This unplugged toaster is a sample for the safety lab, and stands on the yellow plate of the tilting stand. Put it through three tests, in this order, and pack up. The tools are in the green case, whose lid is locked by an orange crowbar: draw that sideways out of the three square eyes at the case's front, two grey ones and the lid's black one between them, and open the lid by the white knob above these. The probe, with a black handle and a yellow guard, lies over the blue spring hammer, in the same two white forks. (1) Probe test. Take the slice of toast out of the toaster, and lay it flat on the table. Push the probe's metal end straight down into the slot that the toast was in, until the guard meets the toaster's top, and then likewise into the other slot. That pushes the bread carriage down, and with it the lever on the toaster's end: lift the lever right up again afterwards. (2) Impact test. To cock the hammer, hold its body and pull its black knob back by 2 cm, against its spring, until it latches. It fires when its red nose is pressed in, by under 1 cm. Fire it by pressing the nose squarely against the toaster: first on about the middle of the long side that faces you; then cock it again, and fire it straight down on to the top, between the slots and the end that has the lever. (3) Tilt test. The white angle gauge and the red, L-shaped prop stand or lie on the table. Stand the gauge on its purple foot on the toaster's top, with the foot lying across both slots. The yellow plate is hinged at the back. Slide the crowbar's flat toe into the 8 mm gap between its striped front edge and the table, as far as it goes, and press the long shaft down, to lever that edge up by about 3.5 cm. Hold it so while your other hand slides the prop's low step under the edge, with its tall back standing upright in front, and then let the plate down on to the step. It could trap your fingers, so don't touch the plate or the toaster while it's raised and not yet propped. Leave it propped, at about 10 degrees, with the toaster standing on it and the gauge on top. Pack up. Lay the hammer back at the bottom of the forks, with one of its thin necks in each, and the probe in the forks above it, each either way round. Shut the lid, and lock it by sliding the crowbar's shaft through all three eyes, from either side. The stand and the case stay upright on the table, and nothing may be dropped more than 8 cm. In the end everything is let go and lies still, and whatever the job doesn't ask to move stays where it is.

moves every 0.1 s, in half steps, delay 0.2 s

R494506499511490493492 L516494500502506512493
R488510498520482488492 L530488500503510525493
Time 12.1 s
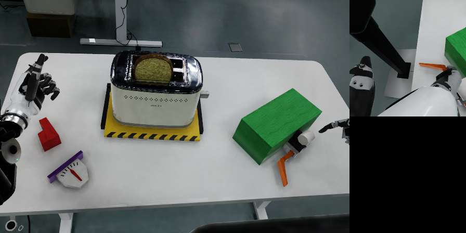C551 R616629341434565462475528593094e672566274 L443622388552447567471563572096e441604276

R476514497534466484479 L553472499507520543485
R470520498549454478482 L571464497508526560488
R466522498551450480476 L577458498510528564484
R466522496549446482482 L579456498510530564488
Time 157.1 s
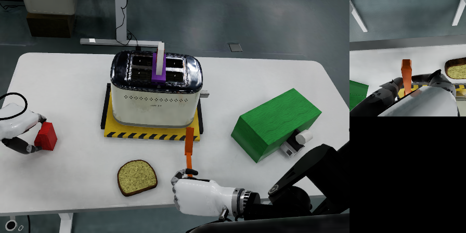C551 R532658325499579561400500498010e608579325 L435663359535592517497483599051e435596269

hold
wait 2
L498482498
L495464493
L491426491503494492500
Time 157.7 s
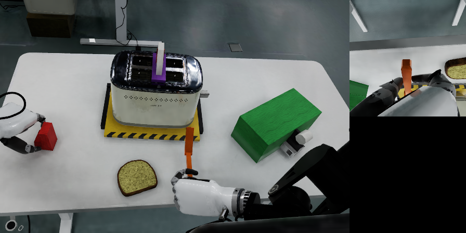C551 R532658325499579561400500498010e608579325 L435662359535592516498484599051e435594268

L495400489502490482500
L521392491503482462500
L547394494505476444500
L555402493504478436500
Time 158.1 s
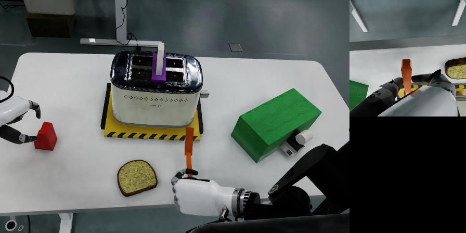C551 R532658325499579561400500498010e608579325 L437643358549584522487483598052e432588262

L553404493504482434500
L553406495504486434500
L551410494504490434500
L545414496504494434500
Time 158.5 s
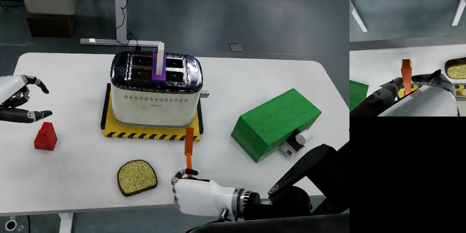C551 R532658325499579561400500498010e608579325 L449620358581549534466491594052e430583255

L541418497504498434500
L536424499505504432500
L536430499503508430500
L530440502501510430500
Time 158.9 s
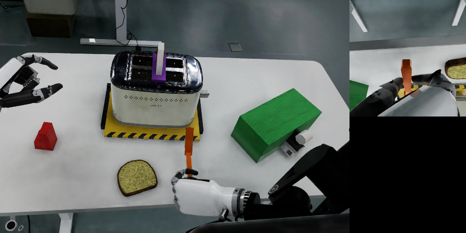C551 R532658325499579561400500498010e608579325 L457601358593501537463506593052e430584252

L524442501501514432500
L516452502499516431500
L507458505499516431500e515560512
L501468506495516431500e519564510
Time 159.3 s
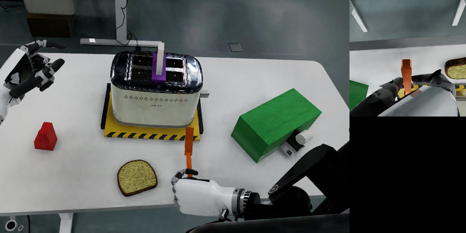C551 R532658325499579561400500498010e608579325 L462588358584453528480521596052e431591254

L495476505493516431500
L493490505491518432500
L491496505491518432500
L485508504489516432500
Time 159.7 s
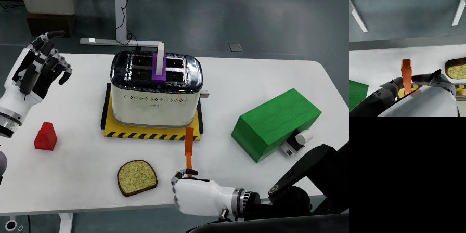C551 R532658325499579561400500498010e608579325 L460582360553418523505530595052e435602257

L483518504487516432500
L481532504485514431500
L481540504482512433500
L481554504480508433500
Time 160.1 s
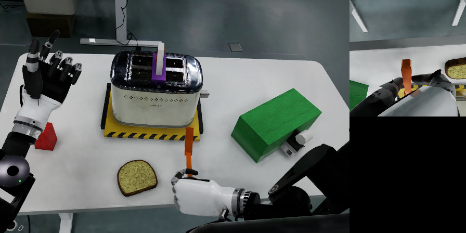C551 R532658325499579561400500498010e608579325 L454585361508404528530529591052e438609257

L480562501480504433500
L482574500480500433500
L482582500480496433500
L484590498481488431500
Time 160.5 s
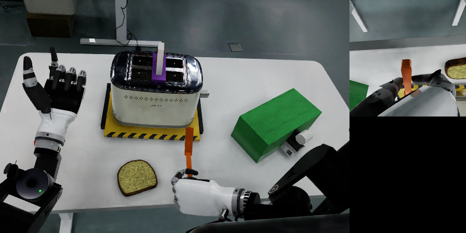C551 R532658325499579561400500498010e608579325 L449598362462417541546521586052e442616255

L489594495482484433500
L497600494484480433500
L497602494484476433500
L505602493488472434500
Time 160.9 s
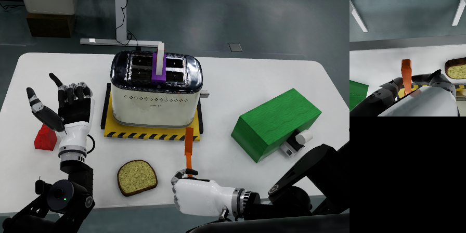C551 R532658325499579561400500498010e608579325 L446619361423452542543511590052e451625255

L507600491492466436500
L515600494494464439500
L517598492495462441500
L515574494496470455500
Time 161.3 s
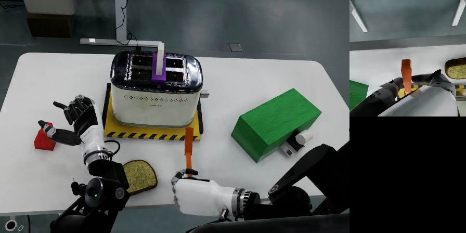C551 R532658325499579561400500498010e608579325 L446641359403496523523502597052e465634259

L512550498498480467500
L506522499500490484500
L504504501
hold
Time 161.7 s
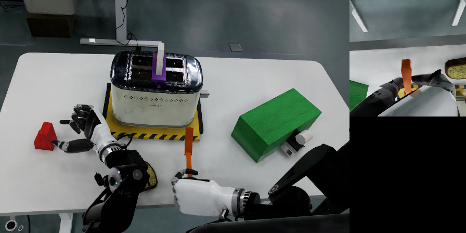C551 R532658325499579561400500498010e608579325 L449653358402521507507500600052e475637264

hold
hold
L492500501
L484502500
L469504502
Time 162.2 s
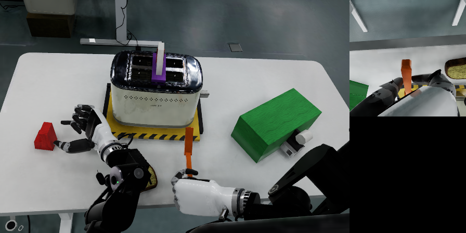C551 R532658325499579561400500498010e608579325 L449653358402521506507500600052e476637265

L458506501
L462506499
L472506498e472490498
L484508498500500502485e476492499
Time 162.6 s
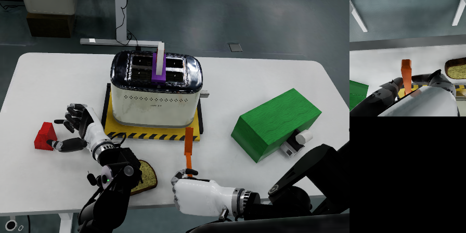C551 R532658325499579561400500498010e608579325 L443653359403521507507500600052e474637264

L492506499501502504485
L498506500500502502477
L498504498498500500484
L498502498500500500491
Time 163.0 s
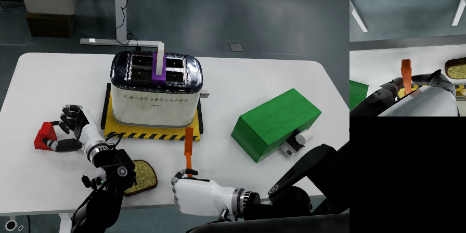C551 R532658325499579561400500498010e608579325 L442655359402521507507499600037e471636264

L498502498500500500491
L498502498498500500491
L496490498
L496476498
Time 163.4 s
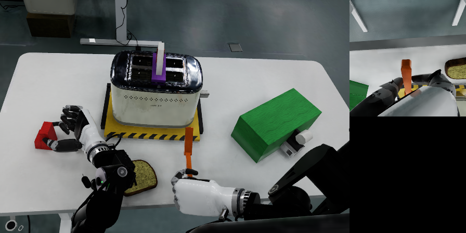C551 R532658325499579561400500498010e608579325 L442655359402521507507499600037e471636264

L498466500
L498462504
L498476504
L498488502
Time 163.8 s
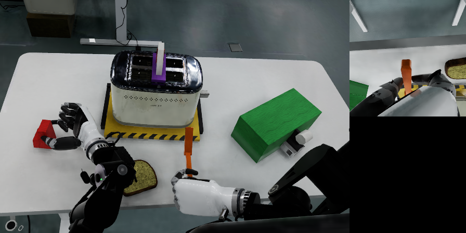C551 R532658325499579561400500498010e608579325 L442650358403522506507501600037e470635265

L498496500
L498496500
L498496500
L498496500
L498496500
hold
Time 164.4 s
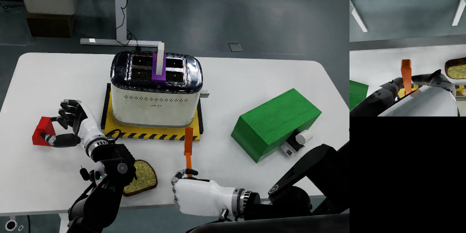C551 R532658325499579561400500498010e608579325 L442649359403522507507500600037e469635265

hold
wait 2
R498488502488504500493 L512502500502514500490
R495478505476508499493 L526502499502530500490
R490454519460516499493 L548500488502552502490
